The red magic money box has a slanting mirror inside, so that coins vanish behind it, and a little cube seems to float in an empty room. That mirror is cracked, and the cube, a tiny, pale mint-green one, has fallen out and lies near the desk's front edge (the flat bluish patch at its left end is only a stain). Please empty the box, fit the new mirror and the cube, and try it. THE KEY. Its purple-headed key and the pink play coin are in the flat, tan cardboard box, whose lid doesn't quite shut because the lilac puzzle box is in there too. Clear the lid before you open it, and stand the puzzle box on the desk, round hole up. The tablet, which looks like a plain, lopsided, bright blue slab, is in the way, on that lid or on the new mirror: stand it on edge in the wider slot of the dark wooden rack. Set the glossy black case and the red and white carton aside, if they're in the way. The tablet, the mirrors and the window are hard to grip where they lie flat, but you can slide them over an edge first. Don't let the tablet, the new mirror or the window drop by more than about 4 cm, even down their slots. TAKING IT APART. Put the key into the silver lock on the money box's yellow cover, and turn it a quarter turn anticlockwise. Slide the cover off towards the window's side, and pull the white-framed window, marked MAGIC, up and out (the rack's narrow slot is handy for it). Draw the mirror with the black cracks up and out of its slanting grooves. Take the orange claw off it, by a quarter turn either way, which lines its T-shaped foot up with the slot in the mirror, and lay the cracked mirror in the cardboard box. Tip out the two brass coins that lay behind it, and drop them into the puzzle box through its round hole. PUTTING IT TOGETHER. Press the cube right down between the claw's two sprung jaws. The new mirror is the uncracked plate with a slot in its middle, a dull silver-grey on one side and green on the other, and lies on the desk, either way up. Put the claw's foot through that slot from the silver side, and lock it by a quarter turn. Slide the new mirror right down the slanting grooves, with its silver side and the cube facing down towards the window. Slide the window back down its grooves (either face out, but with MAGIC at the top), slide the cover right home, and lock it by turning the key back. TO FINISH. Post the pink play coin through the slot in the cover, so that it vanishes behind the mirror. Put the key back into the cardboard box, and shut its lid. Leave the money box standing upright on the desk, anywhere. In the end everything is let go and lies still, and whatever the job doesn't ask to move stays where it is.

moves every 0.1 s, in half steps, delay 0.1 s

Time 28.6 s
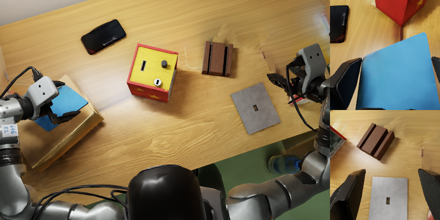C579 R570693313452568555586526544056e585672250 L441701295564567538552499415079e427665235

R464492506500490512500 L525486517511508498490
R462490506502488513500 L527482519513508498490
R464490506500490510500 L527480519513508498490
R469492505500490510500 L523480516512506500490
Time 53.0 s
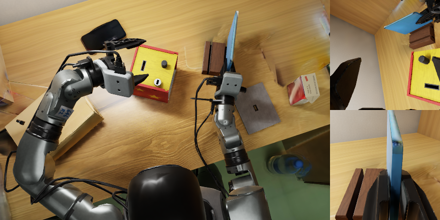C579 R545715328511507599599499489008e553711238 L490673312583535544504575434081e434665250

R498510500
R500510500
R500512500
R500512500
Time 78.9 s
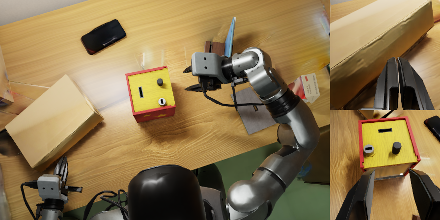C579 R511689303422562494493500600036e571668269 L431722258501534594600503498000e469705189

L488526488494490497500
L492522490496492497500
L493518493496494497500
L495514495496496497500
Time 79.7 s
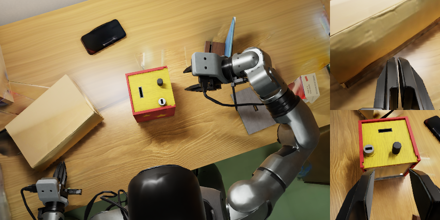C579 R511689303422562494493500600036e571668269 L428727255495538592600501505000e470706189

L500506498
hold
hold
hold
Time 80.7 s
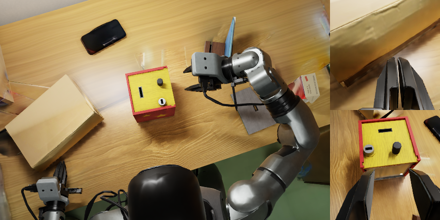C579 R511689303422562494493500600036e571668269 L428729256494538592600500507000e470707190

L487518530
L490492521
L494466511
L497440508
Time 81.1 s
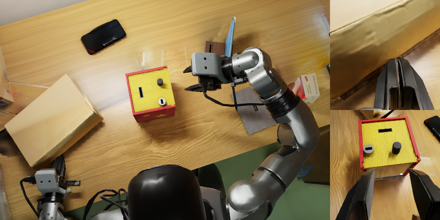C579 R511689303422562494493500600036e571668269 L426729261494539592600500507000e466708193

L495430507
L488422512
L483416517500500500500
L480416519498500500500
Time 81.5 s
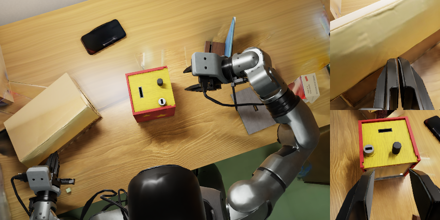C579 R511689303422562494493500600036e571668269 L425718263494539592600501506000e462706192

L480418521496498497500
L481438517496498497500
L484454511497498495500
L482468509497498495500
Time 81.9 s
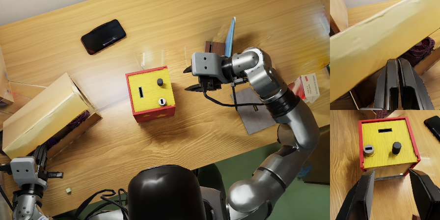C579 R511689303422562494493500600036e571668269 L422705267495541591600501504000e450704196

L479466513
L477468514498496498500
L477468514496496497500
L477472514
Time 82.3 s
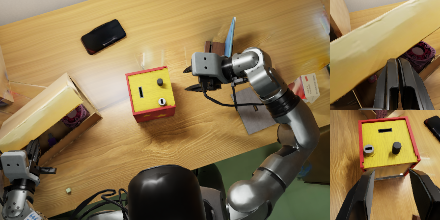C579 R511689303422562494493500600036e571668269 L419698270496543590600501504000e442700200

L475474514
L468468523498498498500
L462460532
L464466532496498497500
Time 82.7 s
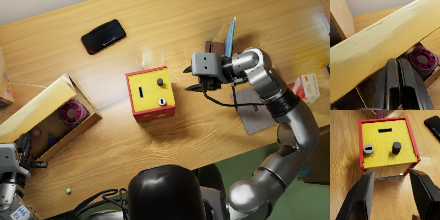C579 R511689303422562494493500600036e571668269 L415692274496544590600502504000e436696205

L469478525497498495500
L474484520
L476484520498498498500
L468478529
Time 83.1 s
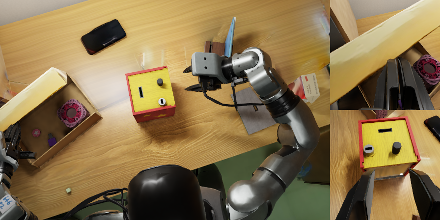C579 R511689303422562494493500600036e571668269 L411690278496546589600500504000e431691210

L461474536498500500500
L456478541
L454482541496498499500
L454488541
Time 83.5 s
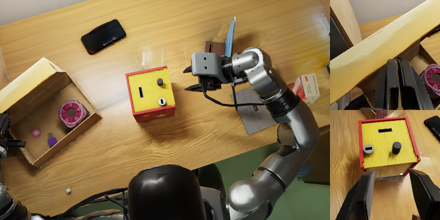C579 R511689303422562494493500600036e571668269 L405686286497547588600500503000e427684216

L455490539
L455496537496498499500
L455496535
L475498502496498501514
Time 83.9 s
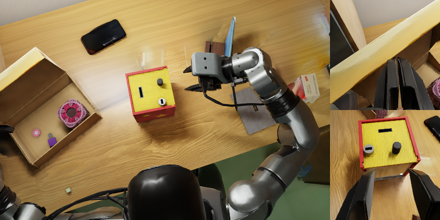C579 R511689303422562494493500600036e571668269 L398685293498548587600500503000e426679220

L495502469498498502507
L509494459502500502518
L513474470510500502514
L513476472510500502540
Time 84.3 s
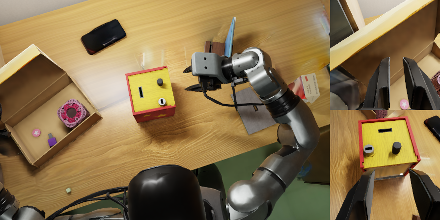C579 R511689303422562494493500600036e571668269 L399689288497553585600500503020e426679218

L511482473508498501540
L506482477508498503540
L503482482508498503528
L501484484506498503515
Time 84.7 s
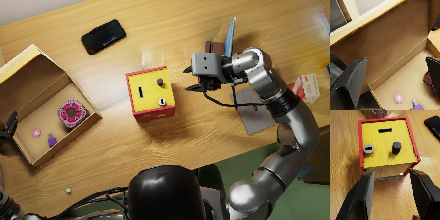C579 R511689303422562494493500600036e571668269 L401690284498552586600500503071e427682214

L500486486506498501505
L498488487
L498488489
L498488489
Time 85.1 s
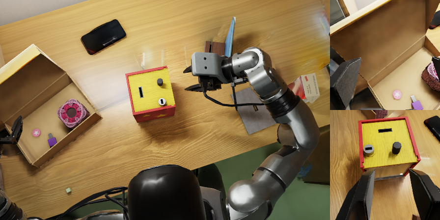C579 R511689303422562494493500600036e571668269 L402690281498551586600500502080e428684212

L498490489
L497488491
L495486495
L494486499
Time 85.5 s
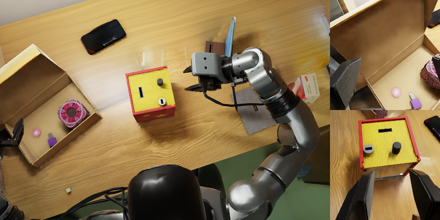C579 R511689303422562494493500600036e571668269 L403690280498550586600500502080e428685211

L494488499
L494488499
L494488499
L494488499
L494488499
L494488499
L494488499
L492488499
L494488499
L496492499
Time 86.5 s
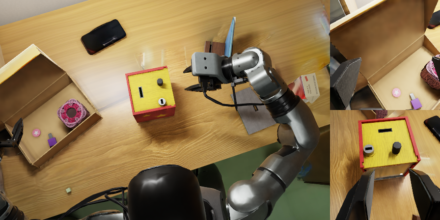C579 R511689303422562494493500600036e571668269 L403690280497550587600500503080e428685211

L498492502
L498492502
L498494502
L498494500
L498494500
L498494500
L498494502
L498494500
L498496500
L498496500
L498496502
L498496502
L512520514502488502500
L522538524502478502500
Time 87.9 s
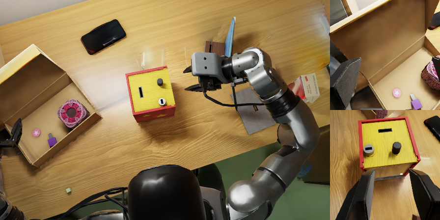C579 R511689303422562494493500600036e571668269 L402690280496549587600500505080e428686211

L532546528502478502500
L523532520500486502500
L522528516500488502500
L520524514500486500500
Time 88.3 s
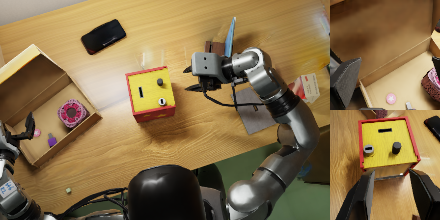C579 R511689303422562494493500600036e571668269 L406696284485548587599501517080e432694214

L522524514500488500500
L518518511500490502500
L516516511498492502500
L513514508500494502500
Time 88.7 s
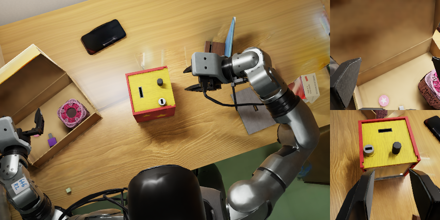C579 R511689303422562494493500600036e571668269 L410700286478547585597500525080e435699217

L511512508500496502500
L509512508500496500500
L509510508500496500500
L511510508500496500500
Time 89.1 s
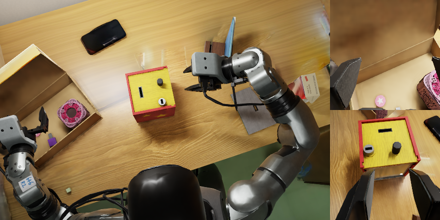C579 R511689303422562494493500600036e571668269 L411702287475547585596500528080e437701218

L509506508
L507504505e498498498
L505502505e495494495
L509502506
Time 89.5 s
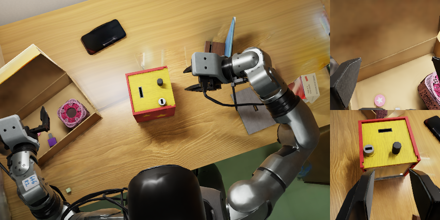C579 R511689303422562494493500600036e571668269 L411703287473547584595501531080e438702219

L507500505
L505502505
L505500505
L505500505
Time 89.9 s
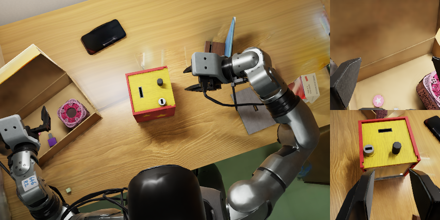C579 R511689303422562494493500600036e571668269 L411703287473547584595501530080e438702218

L506502503
L506502503
L505500505
L505500505
L505500505
L505500505
L505500505
L505500505
L505500505
L504498503
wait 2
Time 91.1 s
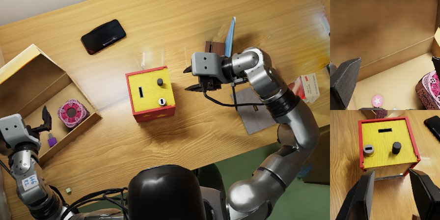C579 R511689303422562494493500600036e571668269 L412703287474548584596500529080e438702218

hold
L500500502e499500504
L502502502500496500500e503502505
L503508505500494500500e505506505
L507514507498492500500e509510506
L510520510498492500500e513512508
L514522513500490500500e517514509
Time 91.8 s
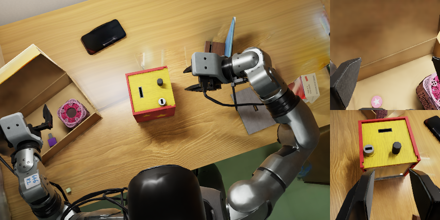C579 R511689303422562494493500600036e571668269 L412705288470547583594501534080e439703219

L516524513500488500500e519518509
L520522516500486500500e520518514
L523520516500484498500e522518516
L528522515500484498500e524518514
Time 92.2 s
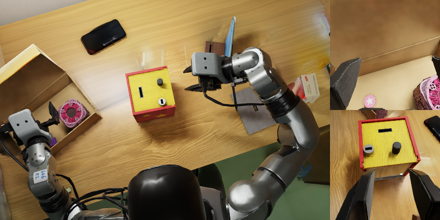C579 R511689303422562494493500600036e571668269 L414709290462548579590502543080e442706221

L532522514500486498500e526518515
L534520512500486498500e530518515
L539516511500484498500e529518517
L541514507498484498500e529516517
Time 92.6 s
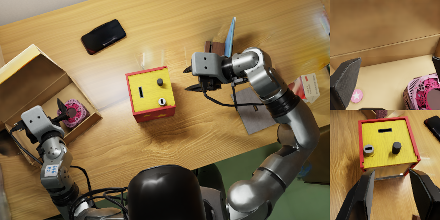C579 R511689303422562494493500600036e571668269 L419713292454549574585501552080e447709224

L544512506498486498500e529514517
L544510504498486498500e530512515
L544506502498488498500e530512515
L544504502499490496500e528510515
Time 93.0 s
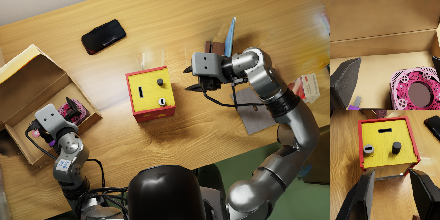C579 R511689303422562494493500600036e571668269 L425715292446550568579501561080e452711227

L543502499499490496500e528508513
L539502499498492498500e524508512
L537500498498494498500e523506510
L531500499e519504507
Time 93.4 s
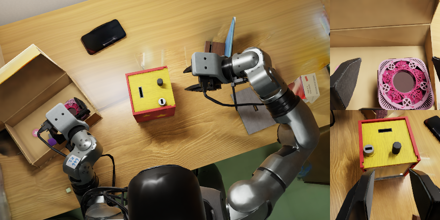C579 R511689303422562494493500600036e571668269 L429715291443552563575502566080e455713229

L528500501500498498500e515504507
L520498502e511502504
L516498503e508502503
L513498504
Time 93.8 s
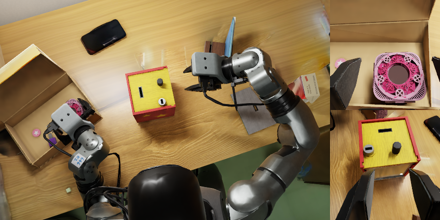C579 R511689303422562494493500600036e571668269 L432715290441552561573502569080e458713230

L513500504
L511500506
L511500506
L511500504
L511502504
L511502504
L511502504
L511502504
L511502504
L509500504
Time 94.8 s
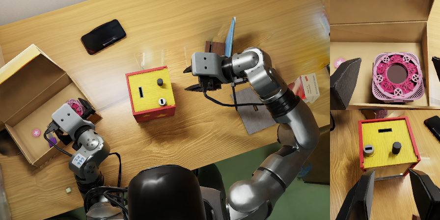C579 R511689303422562494493500600036e571668269 L432715291441552562573501568080e458713230

L508500503
L508500503
L506500503
L506500503
L506500503
L506500503
L506500503
L506500503
L506500503
L506500503
L506500503
L506500503
L506500503
L506500503
L504500501
hold
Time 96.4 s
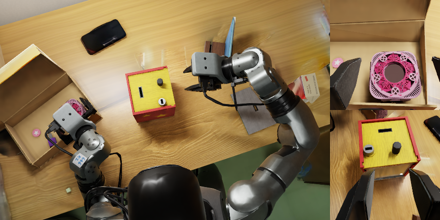C579 R511689303422562494493500600036e571668269 L433715291442552562573501568080e458713230

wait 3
L495526503500498500500
L488552508498496498500
L482560509
L482554511
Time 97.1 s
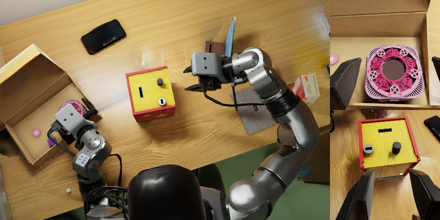C579 R511689303422562494493500600036e571668269 L433721292442554562573501568080e457714227

L486532508
L494522501
L502510500498502502460
L504508499498502502460
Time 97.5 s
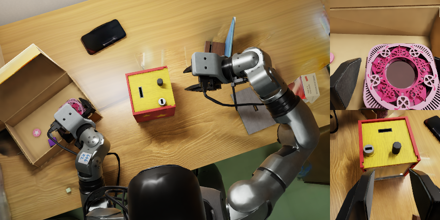C579 R511689303422562494493500600036e571668269 L431725293441552561572500570076e457714224

L499506496498500502460
L497506495498500502460
L499506496498500500460
L499480496
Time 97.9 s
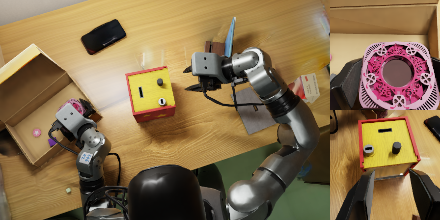C579 R511689303422562494493500600036e571668269 L431725293441552562572500569072e457714225

L499454496
L498432498
L495426495
L497436495500514502490
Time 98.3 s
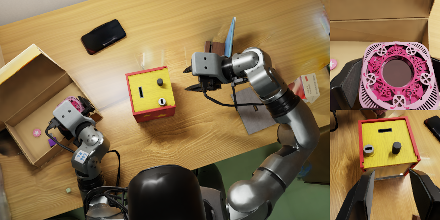C579 R511689303422562494493500600036e571668269 L432715293441552562573500569072e456713230

L498444498501530504490
L504460499503542505490
L512472500504546503490e438480471
L523482498502546500490e434478458
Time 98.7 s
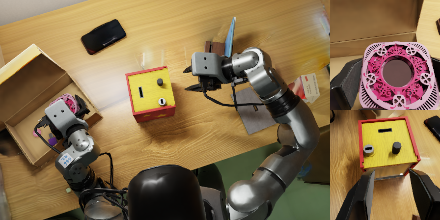C579 R511689303422562494493500600036e571668269 L432708293452551572584502555072e453710233

L531486499500546498490
L543490499501548494490
L536490494500544498490
L536492490500542500490e457472454
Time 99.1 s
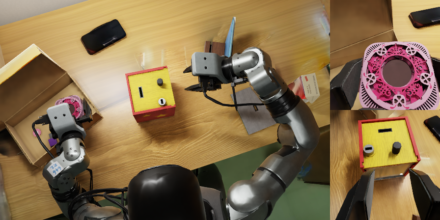C579 R511689303422562494493500600036e571668269 L438707293475551582596501528072e444706227

L534492490500542500490e456466450
L536490490502540500490
L544488492504542499490
L539490489504540501490e472466461
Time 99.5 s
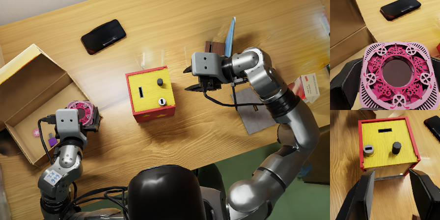C579 R511689303422562494493500600036e571668269 L448707290503554584600500496072e437701219

L535490486504540501490e472462461
L539490487504540501490
L543490485504542499490
L540496481504542501490
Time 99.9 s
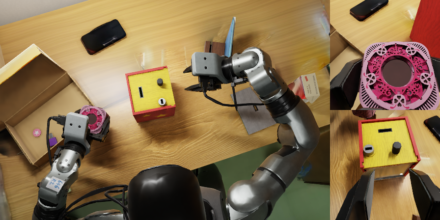C579 R511689303422562494493500600036e571668269 L455708286523554581596499473072e434696213

L541500477504542503490
L541502475504542503490
L541504473506542503490
L542510469504542503490
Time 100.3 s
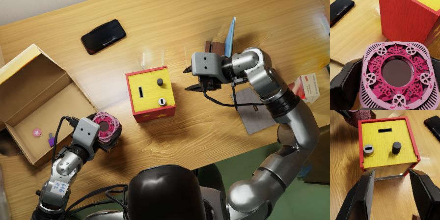C579 R511689303422562494493500600036e571668269 L466710280547554569583497445072e432692208

L544512467506542503490e493476481
L549516466506542503490e492478486
L551518464504542501490
L555520465504542501490
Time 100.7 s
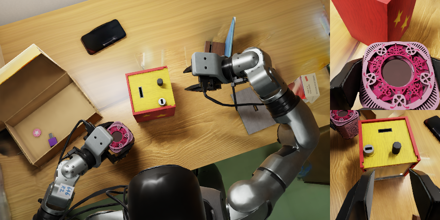C579 R511689303422562494493500600036e571668269 L474712274562554557568498427072e432690206

L555526465504544501490
L560528472504544501490
L557530478504542503490
L537522486502528502490
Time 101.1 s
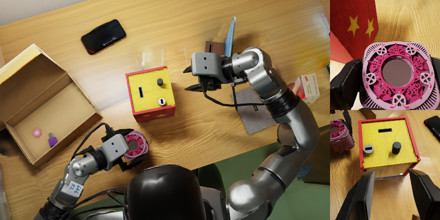C579 R511689303422562494493500600036e571668269 L487717267577552536542500409072e432691209

L530522489500522502490
L530520493500520500490
L531518495502522500490
L525518496502518502490e501508527
